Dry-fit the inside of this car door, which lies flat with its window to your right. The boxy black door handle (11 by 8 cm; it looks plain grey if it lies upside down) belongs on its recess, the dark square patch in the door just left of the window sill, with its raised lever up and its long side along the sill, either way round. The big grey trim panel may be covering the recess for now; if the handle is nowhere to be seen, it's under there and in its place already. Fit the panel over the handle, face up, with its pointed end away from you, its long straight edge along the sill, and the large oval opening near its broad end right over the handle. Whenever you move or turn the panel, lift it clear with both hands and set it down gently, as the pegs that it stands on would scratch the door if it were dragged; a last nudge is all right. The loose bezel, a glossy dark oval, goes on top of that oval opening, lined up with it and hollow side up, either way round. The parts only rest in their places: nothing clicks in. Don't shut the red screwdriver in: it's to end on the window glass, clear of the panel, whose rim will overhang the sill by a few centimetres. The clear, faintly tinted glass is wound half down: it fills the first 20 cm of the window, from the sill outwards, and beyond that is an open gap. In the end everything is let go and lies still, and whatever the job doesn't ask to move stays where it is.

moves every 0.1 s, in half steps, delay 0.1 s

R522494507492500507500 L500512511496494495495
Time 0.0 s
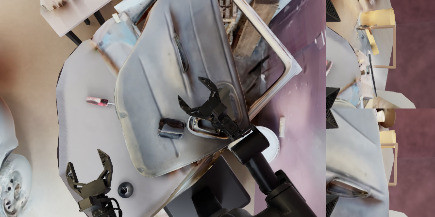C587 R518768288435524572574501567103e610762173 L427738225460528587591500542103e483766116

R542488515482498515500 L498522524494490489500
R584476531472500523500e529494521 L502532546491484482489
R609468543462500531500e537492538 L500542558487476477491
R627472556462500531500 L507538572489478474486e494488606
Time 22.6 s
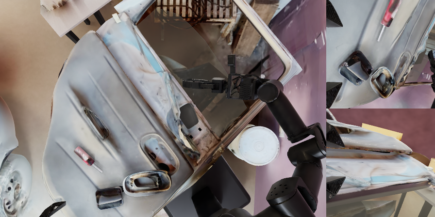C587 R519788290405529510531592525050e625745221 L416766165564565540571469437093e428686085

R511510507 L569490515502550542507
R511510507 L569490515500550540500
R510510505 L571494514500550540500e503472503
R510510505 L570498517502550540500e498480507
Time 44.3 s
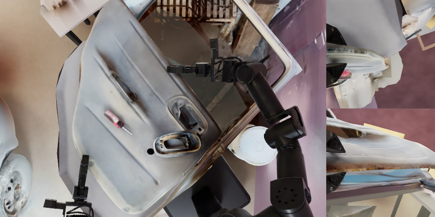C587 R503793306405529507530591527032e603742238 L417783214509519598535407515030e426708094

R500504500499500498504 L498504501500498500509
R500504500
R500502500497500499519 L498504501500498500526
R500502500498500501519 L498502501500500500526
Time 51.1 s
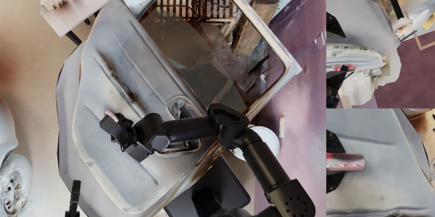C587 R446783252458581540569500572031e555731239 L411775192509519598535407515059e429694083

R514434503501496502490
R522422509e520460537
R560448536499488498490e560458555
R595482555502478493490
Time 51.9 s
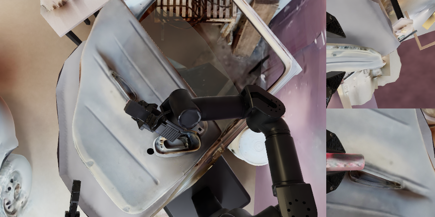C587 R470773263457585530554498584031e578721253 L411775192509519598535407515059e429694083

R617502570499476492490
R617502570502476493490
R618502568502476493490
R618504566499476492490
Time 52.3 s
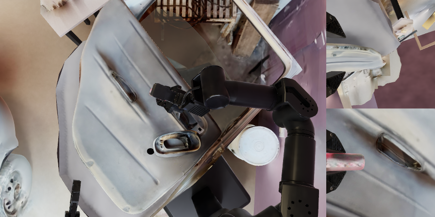C587 R497776277457588520534496594031e600713256 L411775192509519598535407515059e429694083

R618504566499476492490
R621508562498476490490
R621512558498476490490
R621512558498476490490
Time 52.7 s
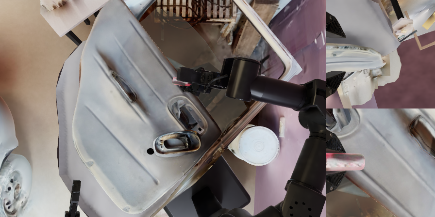C587 R521778291459591511516496599031e616705253 L411775192509519598535407515059e429694083

R604528547498480490490
R585542541499486492490
R547566519499492496490
R522584507
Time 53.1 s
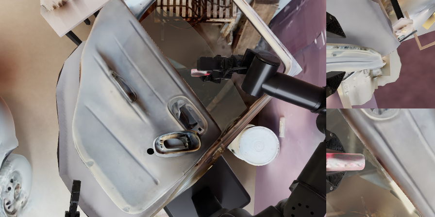C587 R539783301463593506502495600031e625701250 L411775192509519598535407515059e429694083

R508598493e487546498
R504600492e484550497
R501584491
R502568493
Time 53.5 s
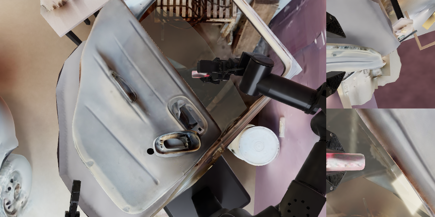C587 R540801301463593505502495600031e624708249 L411775192509519598535407515059e429694083

R501542497
R502526495
R501510497499500498526
R501504497499500498526
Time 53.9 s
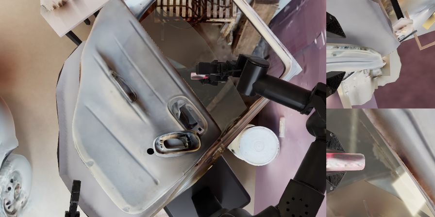C587 R540808301463593505502496600031e622711249 L411775192509519598535407515059e429694083

R499502498500500500522
R499502498500500500509
hold
hold
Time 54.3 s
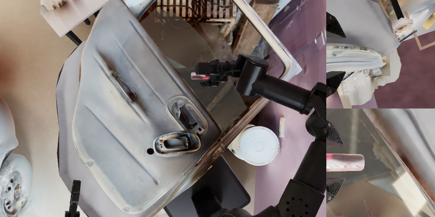C587 R540808301464593505502495600055e622711249 L411775192509519598535407515059e429694083

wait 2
R503484497
R506466498
R505430496
R504404494
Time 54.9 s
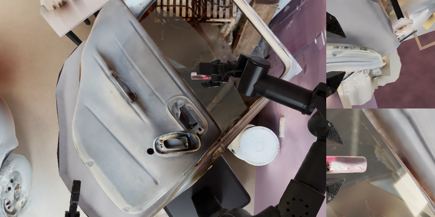C587 R542805300465594504502497600056e624709249 L411775192509519598535407515059e429694083

R504390475503498503517
R506388457503498503517
R496406436502496506518
R485424423501494508510
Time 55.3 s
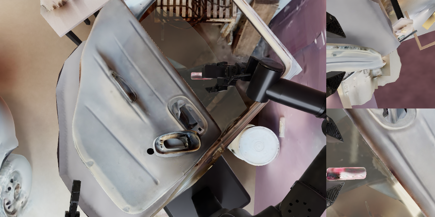C587 R544788293465593503502497600068e630702246 L411775192509519598535407515059e429694083

R474454401498492513515
R467472393499490515511
R468486382497488514517
R464486379497488516512
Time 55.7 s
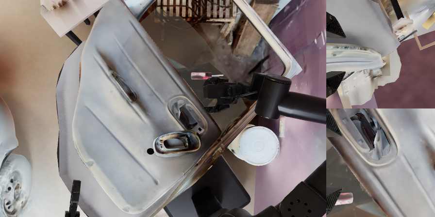C587 R538778271455590500497498600086e638696241 L411775192509519598535407515059e429694083

R467486380497488516516
R468488378497488514511
R469490375495490515507
R469492373495488515500
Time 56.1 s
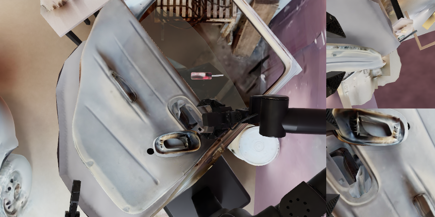C587 R530775247445584495489499599102e642695237 L411775192509519598535407515059e429694083

R478496399495490510500
R485496423496492508500
R492498460
R498500484
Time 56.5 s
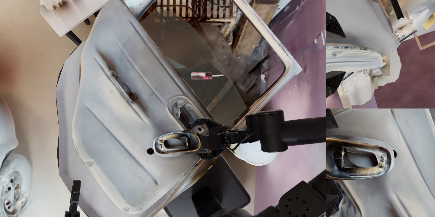C587 R526773230440579490484500599103e643695236 L411775192509519598535407515059e429694083

hold
hold
R503530497501498497500
R506560498504498494500
R504568494
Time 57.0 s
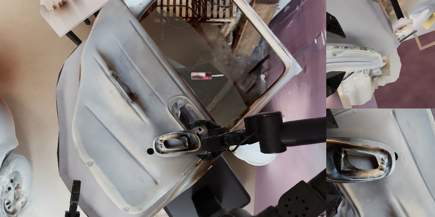C587 R526777230441580491483499598103e642696237 L411775192509519598535407515059e429694083

R500560494
R492548495
R486540492
R471522491
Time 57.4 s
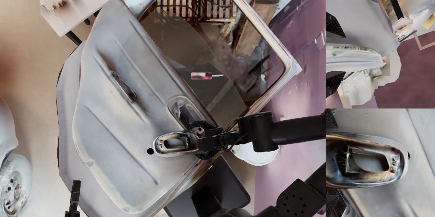C587 R525788229442581491483499598103e639702239 L411775192509519598535407515059e429694083

R462508490
R457498492
R452494498
R469494503501500504476
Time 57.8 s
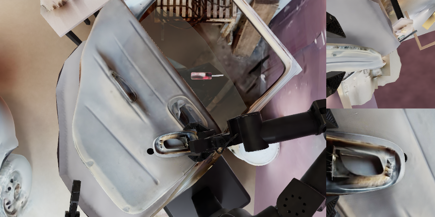C587 R518790226443581490483500598103e633708243 L411775192509519598535407515059e429694083

R487494505501500504476
R498498505500500500480
R499498503500500500481
R499498503500500500481
